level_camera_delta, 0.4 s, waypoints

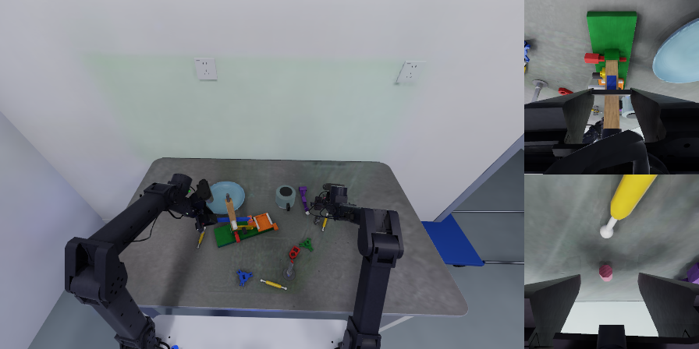R 304 822 627, 4 70 71, -100 -1 6, 58. L -187 689 452, 53 82 19, -34 0 94, 40. Camera 849, 0 71 70, 100 0 0

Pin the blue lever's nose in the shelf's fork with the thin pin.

R501511517500501500501 L500500500500500500460
